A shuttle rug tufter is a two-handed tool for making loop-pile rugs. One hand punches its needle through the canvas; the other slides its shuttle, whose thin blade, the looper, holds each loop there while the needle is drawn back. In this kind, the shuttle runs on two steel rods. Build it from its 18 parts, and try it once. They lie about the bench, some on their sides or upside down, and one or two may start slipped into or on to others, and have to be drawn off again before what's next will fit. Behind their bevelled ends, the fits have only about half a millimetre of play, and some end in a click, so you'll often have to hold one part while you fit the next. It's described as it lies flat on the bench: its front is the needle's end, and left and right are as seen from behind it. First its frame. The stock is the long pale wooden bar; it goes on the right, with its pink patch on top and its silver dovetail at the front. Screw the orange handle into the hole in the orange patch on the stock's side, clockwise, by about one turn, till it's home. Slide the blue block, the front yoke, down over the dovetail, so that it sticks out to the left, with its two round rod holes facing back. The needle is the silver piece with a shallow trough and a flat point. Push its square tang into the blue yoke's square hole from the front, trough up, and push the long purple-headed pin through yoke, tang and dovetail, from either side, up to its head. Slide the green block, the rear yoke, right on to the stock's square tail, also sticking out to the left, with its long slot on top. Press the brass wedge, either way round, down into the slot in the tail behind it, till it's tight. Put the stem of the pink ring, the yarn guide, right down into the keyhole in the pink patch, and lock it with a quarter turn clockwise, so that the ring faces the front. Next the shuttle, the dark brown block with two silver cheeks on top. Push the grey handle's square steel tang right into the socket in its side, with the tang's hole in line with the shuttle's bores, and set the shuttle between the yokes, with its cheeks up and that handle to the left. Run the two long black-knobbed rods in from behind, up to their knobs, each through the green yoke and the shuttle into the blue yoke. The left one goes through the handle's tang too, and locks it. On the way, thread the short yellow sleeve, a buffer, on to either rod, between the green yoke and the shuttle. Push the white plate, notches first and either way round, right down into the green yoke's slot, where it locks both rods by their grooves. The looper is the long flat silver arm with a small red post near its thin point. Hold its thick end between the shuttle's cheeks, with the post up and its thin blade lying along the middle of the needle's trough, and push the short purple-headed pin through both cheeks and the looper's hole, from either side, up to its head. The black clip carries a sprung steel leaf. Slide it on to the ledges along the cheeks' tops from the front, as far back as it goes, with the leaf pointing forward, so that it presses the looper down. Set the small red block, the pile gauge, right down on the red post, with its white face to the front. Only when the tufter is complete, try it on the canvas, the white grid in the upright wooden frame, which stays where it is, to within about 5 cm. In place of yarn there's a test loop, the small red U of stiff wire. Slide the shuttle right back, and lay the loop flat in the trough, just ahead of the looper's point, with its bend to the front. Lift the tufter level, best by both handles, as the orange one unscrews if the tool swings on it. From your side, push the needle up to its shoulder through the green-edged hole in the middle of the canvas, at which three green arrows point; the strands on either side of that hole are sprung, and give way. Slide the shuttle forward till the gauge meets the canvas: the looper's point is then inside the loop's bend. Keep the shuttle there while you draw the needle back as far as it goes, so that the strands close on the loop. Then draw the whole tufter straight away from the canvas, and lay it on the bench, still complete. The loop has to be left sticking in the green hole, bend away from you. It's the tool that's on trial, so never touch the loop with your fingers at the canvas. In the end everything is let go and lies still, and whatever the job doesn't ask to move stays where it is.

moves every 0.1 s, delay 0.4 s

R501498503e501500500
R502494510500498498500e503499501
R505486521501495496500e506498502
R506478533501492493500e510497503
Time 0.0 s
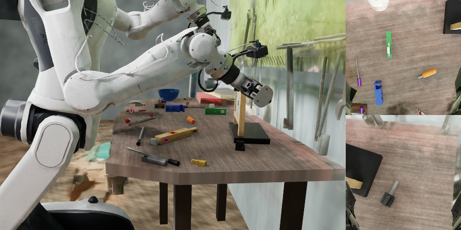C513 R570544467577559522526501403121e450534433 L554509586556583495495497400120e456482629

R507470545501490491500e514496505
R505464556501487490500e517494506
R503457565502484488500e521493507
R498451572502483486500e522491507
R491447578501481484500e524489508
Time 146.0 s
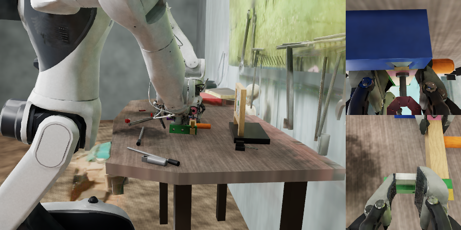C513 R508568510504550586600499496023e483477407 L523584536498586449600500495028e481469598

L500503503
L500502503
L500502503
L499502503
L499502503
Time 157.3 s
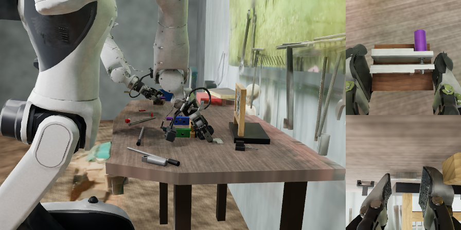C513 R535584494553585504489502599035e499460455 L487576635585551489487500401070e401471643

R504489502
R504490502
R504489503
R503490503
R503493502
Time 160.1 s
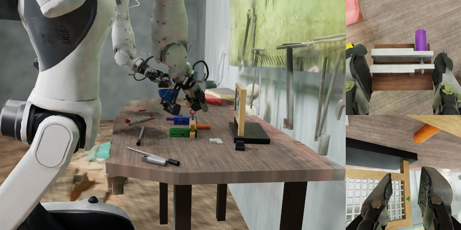C513 R530562521548582532448497585031e494441460 L496552622584548475469507405070e433442639

R472467515489470492500 L518496445509530495490
R480474508490478492500e478476504 L517497445509530495490e532496480
R486481504492484493500e485484499 L518497445509530495490e533495476
R491490502496492497500 L519496446509529494490
R497496500 L519496445510530494490
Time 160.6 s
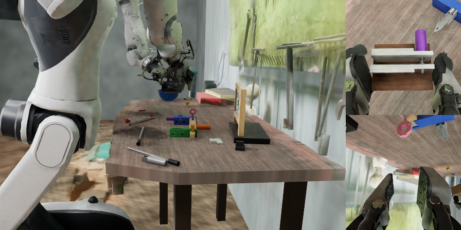C513 R515546537532583545411512543029e483426469 L504549594567548443428524435070e446441633

R498501499 L517497446510529495490
R498502499e506503493 L518497448509528495490
R498501499e507504492 L516497455508525495490
R498501500 L515497460507522495490
L511498471505516496490
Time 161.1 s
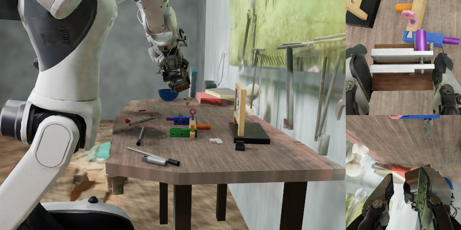C513 R510539539531585543405522524029e477419470 L512548565535554423409538485070e463438619

L509498479503511497490
L504500491502505499490
L502500497
L501501501
L501501502
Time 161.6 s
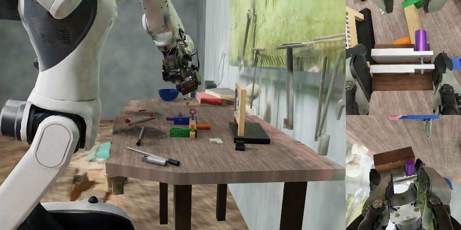C513 R510539538530585543405522524029e478419468 L518546545509562422414544524070e475437602

L501501502
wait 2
R502504502
R503508504
R504510505
R504509503
R504508503e509510498
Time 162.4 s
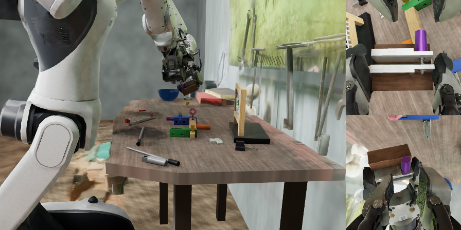C513 R510540539530585543405521524029e479420468 L519546544507562422415544527070e476437600

R504507503e509510497
R502506504
R503506504
R503505503
R502503501500500500491
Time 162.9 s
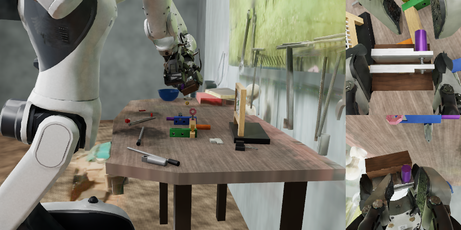C513 R511544540530585543405522523029e482424469 L519546544507562422415544527070e476437600

R502502500500500500491e503503497
R502501500500500500495e503503497
hold
hold
hold
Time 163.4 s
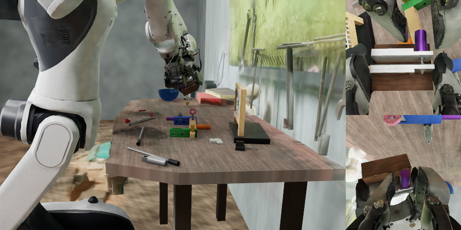C513 R512546542530585543405521524024e484426470 L519546544507562422415544527070e476437600

R501499500500500499479
R500500500500500499479
R499500500500500500490
R500500500500500500490
R500500500500500500490
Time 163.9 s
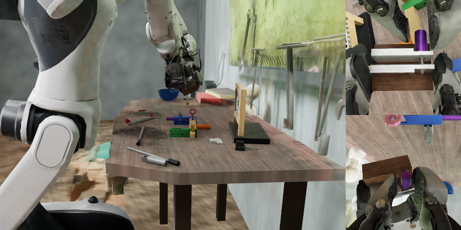C513 R512546542530585543405521524016e484427469 L519546544507562422415544527070e476437600

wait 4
R500500499
R500501497
R499501494
R499502491
R499502489
R499503489
R499504487
R499503490e503501492
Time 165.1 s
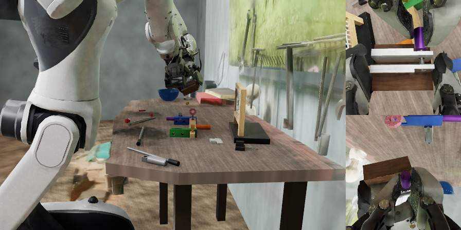C513 R512546540530585543405521524011e484427468 L519546544507562422415544527070e476437600

R500502492
R499503492
R498503491
R500502493
R500501497
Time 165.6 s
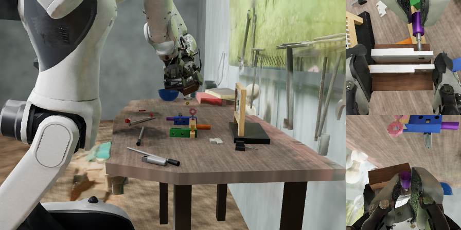C513 R511547536530585543405522524011e485426466 L519546544507563422415544527070e476437600

hold
hold
hold
hold
hold
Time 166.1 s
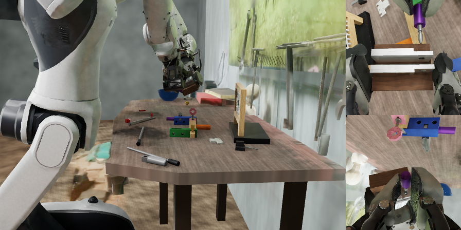C513 R511548534530585543405521524011e485427464 L519546544507563422415544527070e475438601

hold
R504505487500506502490 L498503506498495501490
R507510476500511503490 L496507513497490502490
R509516462499517505490 L490514524495483505490
R509520454499520507490 L487517531493479506490
R511522449500522507490 L484522538491475508490
R511523448500523507490 L483523540491472508490
R511523447500524508490 L482524541491471509490
R511523447500524508490 L481524541490471509490
R513523447499524507490 L482524541490471508490
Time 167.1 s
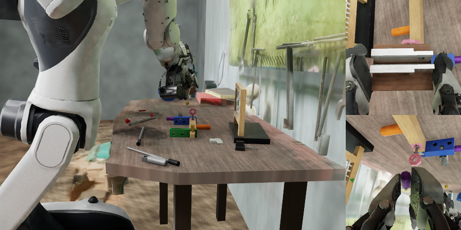C513 R516554518534587535413515548011e488430456 L517551554525556421409541500070e471442611

R514522447499524507490 L481525541490470508490
R514522448500524507490 L481524540489471508490
R513522447500524507490 L482523539489472508490
R512522448499523507490 L484521536491474507490
R513522449499522506490 L485519534492476507490
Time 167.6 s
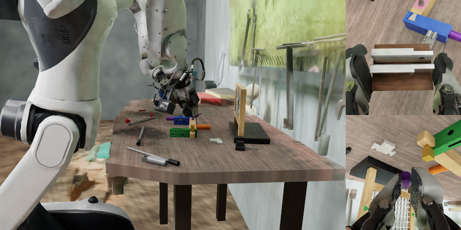C513 R522565492534592519439506579011e491437442 L510562575558548434419525447070e460453627

R511521458500519505490 L488518525493481505490
R508521465500516505490 L491518517494486504490
R505519479500510503490 L494516510497492502490
R504517487500506501490 L496514506499496501490
R501510495 L498508502
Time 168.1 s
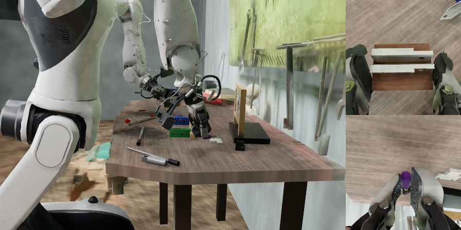C513 R528575466529596506475502597011e492444430 L503572594578548459450505413070e447464637

R500504499 L499503499
hold
hold
L500500498
L500500498
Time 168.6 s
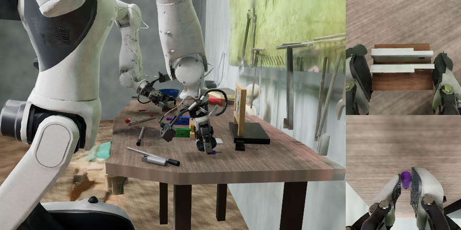C513 R530582458525597502488501599011e493450427 L501578599581548466461501408070e445470637

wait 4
R501501500 L500502500
R500503500 L500504500
R500505500 L500505500
R500506501 L500506500
R501506501500499499490 L500506500
R501505501 L500506500
R500503501 L500503500
hold
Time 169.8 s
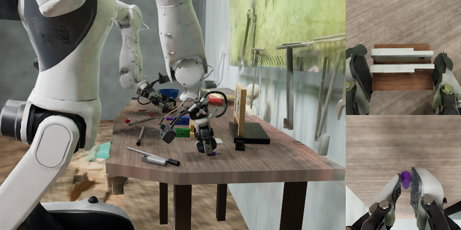C513 R530584458526597502489501599011e493451427 L501580598581548465460500408070e446471637

hold
hold
R500500500500500500514 L500500500500500500514
R500500500500500500514 L500500500500500500514
R500500500500500500512 L500500500500500500512
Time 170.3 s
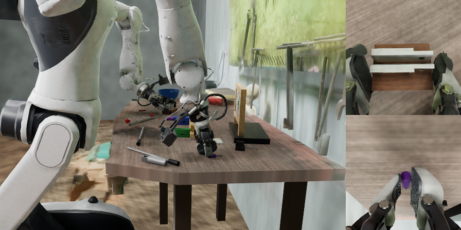C513 R531585458526596502488501599011e493453427 L501581598581548465460500408070e447473636

hold
R500485500 L500485500
R500470500 L500470500
R498473487503514501500 L501464500506507502496
R494484474506527503500 L500466500512516504500
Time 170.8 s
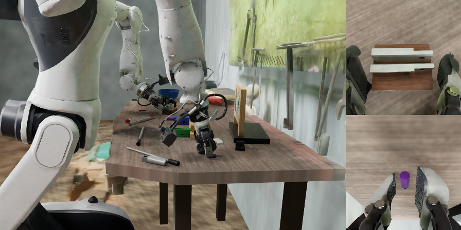C513 R531585458526596502488501599024e493452426 L501581598581548465460500408082e447471637

R490491469508534504500 L503468501516520505490
R490491469509537503500 L503471501518522506492
R488492468510540503500 L502477499519524506487
R487492468510543504500 L500484500520525506491
R487494470509544504500 L499492500520526507488
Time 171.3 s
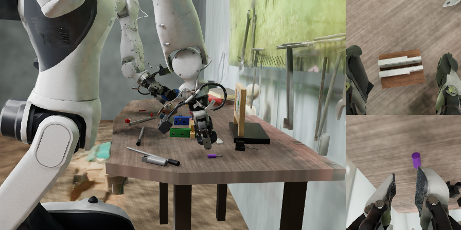C513 R529576452524597501513496599024e487447418 L500569597571557459446508416078e444456637

R487495473509544504500 L499496500520526507492
R486497477508545504500 L500499501521526507488
R486498480508545503500 L500500501521526508492
R485499486507545503500e473517479 L500501499520526508494
R484500489507545504500 L500503499520526507500e521491461
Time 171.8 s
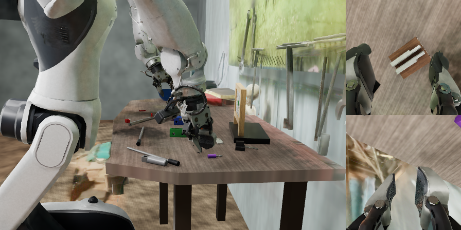C513 R523573436518598500578486561024e473451399 L499562597543579457414521453060e455434624

R483500496507545504500 L500509499519525507500e521499463
R483500498506545504500 L500514498518524507500
R482499504505544503505 L499517498515521506500
R482500508504544503505 L499518498513519506500
R480501514505544504500 L499515499510513505500
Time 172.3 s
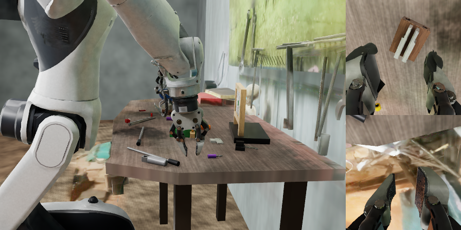C513 R515573427511599500598489482024e461458389 L498563597514596476401516504050e468426603

R480502517504544504500 L500512498507510503500
R479503520503543504500 L499507500504505501500
R479504523503542504500 L499503500
R480505523502538503500
R481506522501535503500
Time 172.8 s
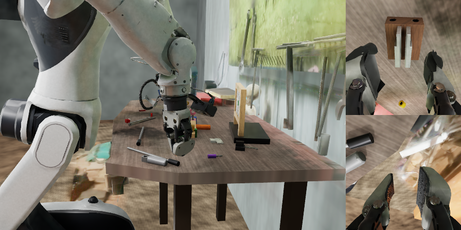C513 R507573429506600500552497414028e456463386 L498571597500600498407501537050e476431588

R483506519501529503500
R486506517501524502500
R489504514501519502500
R491503510500514502500
R496501504499507501500
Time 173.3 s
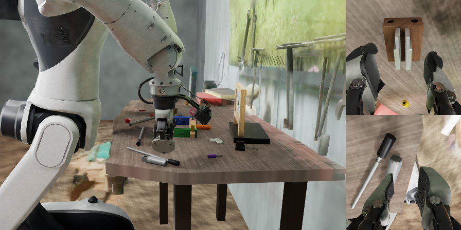C513 R498575439502600501482501402028e457468387 L498572597500600500408500540050e478432586

R498500501
hold
hold
hold
hold
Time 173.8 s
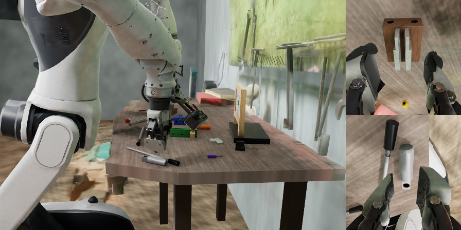C513 R494576444499600501456501410028e461468388 L497572597500600500408500540050e478432586

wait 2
R499506500 L500505500500500500494
R499511500 L500510500500500500494
R499509499 L500508500
R499508499e511492506 L501507499500500500493
R500508500e513489508 L502507499500500500493
R501507497 L501507499
R502507498 L501507500
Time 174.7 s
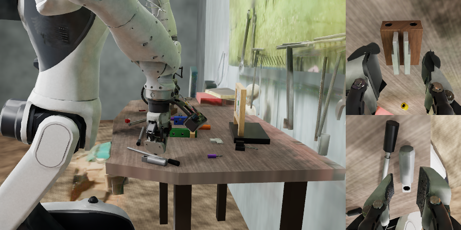C513 R493578445499600501457501410028e463468389 L497574597500600500408500540045e478434587

R501506499 L502505500
R500506499e512490508 L502505500500500500494
R501506500e514488510 L502505500500500500494
R502504497 L501505500
R502502498500500499472 L501502500500500500467
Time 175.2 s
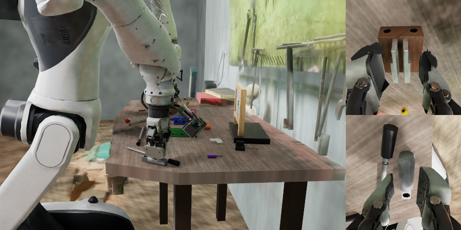C513 R493582445499600501457501410028e467466392 L497577597499600500408499540038e480437587

R501501499500500499472 L501500499500500500467
R501501499500500500482e502497502 L502500499500500500477
R501501499500501500482e503497502 L502500499500500499476
R501501499500501500482 L502500499500500499476
hold
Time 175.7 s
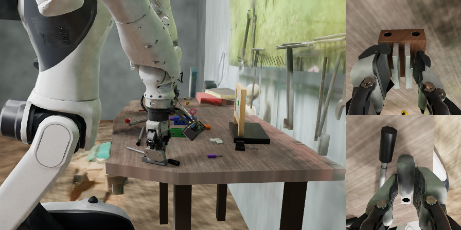C513 R493584445499600501457501410018e470464394 L497579597499600500408499540024e480439587

hold
hold
hold
R500489500 L501489500
R500478500 L501478500
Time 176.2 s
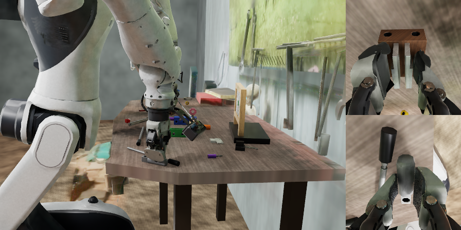C513 R493584445499600501456501410019e471462395 L497579597499600500408499540025e480438587

R501464512505488500490 L509472483497493500490
R503455521509477501490e497457507 L516472467494486501490
R505451525510472500490e500449514 L522473456492484500490
R507450522508470498490 L523473458493484500490
R505453525510468498490 L523473458493484500490
R505456528512466497490 L523473458493484500490
R505464529513464496490 L523473459494484500490
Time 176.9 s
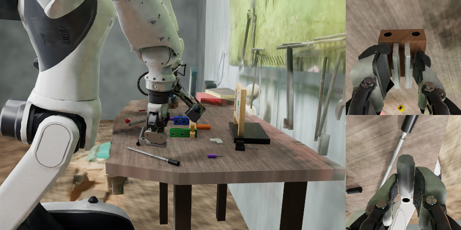C513 R493569450496599509477508403019e467453394 L500569588498600495404500526025e477431586

R504470531514463495490 L522473459494485500490
R505479532515464492490 L522473458493485499490e493490495
R505486533516464491490 L522473458493484499490e494491496
R503493533516465491490 L520474461493485500490
R504496533517466489490 L519476464494487500490
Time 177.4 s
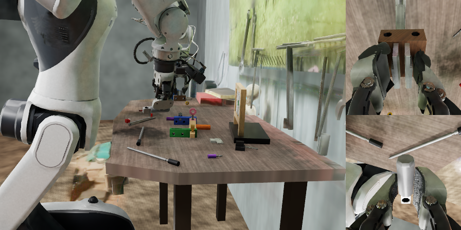C513 R494549465489596527538529412019e466437400 L511556567500598482400499495025e474424582

R503499533518466488490e514518501 L515481472496490500490
R502500533518467487490e515521502 L512485478497493500490
R502499535520469486490 L507491489498496500490
R502498535520470485490 L503496496
R502499534520471483490
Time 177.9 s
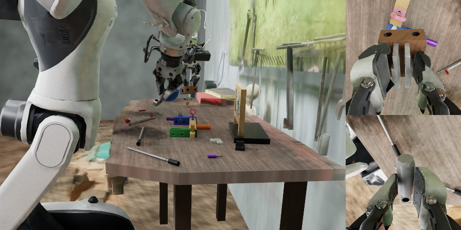C513 R496543481482588545587535466019e471440402 L520545548506596472405497468025e471420579

R502499534521471482490
R501499534522473481490
R502499534522474480490
R501500534523475479490
R501502535523476478490
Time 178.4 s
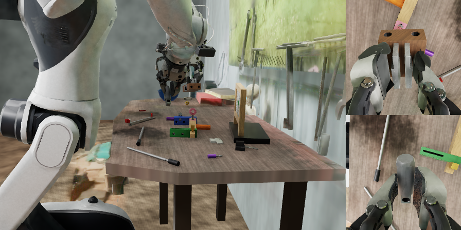C513 R498543498476575561595507530019e478451404 L522542544507595471407496463025e471419577

R500504534522478477490
R501505533523479475490
R500505531522481476490
R500506530521483477490
R501503527518486480490
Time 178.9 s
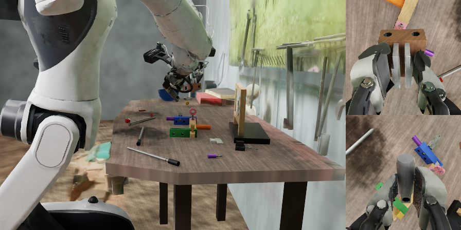C513 R500543515471558576564453560019e484464408 L522542544507595471407496463025e471419577

R501503524516489482490
R501500521515491483490e505518514
R500500519513492485490
R501499516511495489490
R501499513508496491490
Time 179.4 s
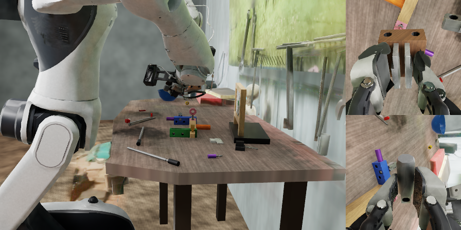C513 R500545530467541585517414548019e491473418 L522542544507595471407496463025e471419577

R501499507504498495490
R501498504
R501498502
R500498502
R500497502
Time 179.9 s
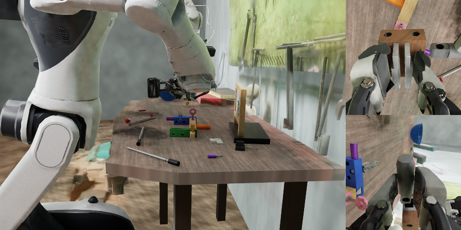C513 R500546537466532588492405531019e493479423 L522542544507595471407496463025e471419577

R500498501
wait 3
R501499501
R502498501501500501490
R503498501
R505500501
R505500501
R506501501
R505501501
R505502502
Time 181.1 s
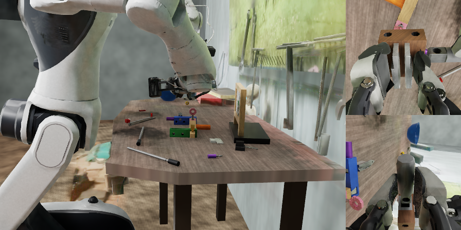C513 R501545538466530589492405529019e493480424 L522542544507595471407496463025e471419577

R505501502
R506501501
R506501500
R505501500
R505500500
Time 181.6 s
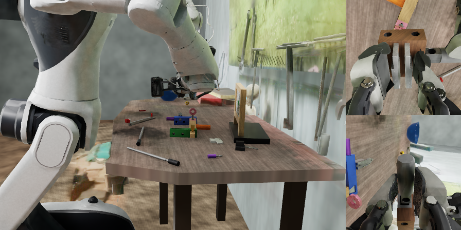C513 R503545539465530589492405529019e494480426 L522542544508595471407496463025e471419577

R505500499
R505500499
R505500500
R504500500
R504500499
R504500500
R504500500
R504500500
R504500499
R504500499
R501500499501500500490
R498500498
R497500498
R497501498
R496501497501501500490
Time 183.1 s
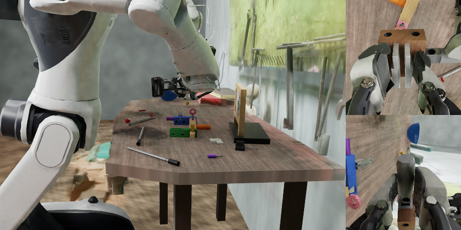C513 R503545539464530589492405529019e494480426 L523542544508595471407496463025e471419577

R497501497
R498501498
R498502498 L501500502
R498502498 L501500502
R498502498
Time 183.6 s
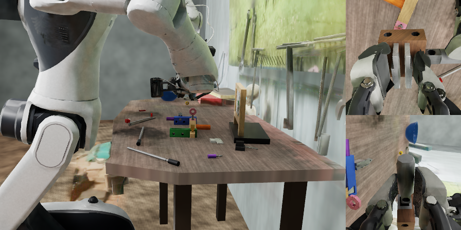C513 R503544539466529589492404528019e493481425 L522542543507595470407496464025e471419577

R498502498
R498502499
R498501499
hold
hold
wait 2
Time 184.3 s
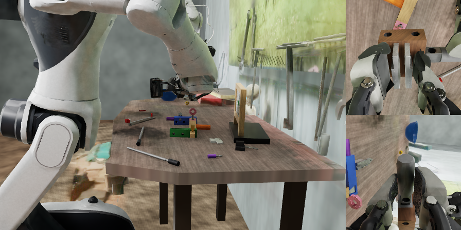C513 R503545538466529590492404528019e493481425 L522542544507595470407496463025e471419577

hold
R500500499
R501500499500500501490
R502500500
R505500501
R505500502
R505499503
R505499503
R504498503
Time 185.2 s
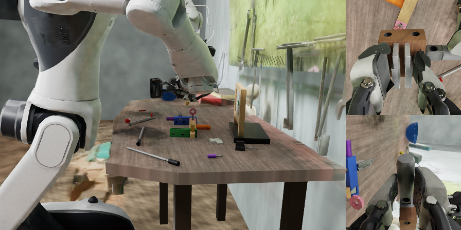C513 R503545538465528589493404528019e493481425 L522542544507595471407496463025e471419577

R503498502
R503498502
R503498502
R503498502
R503498502
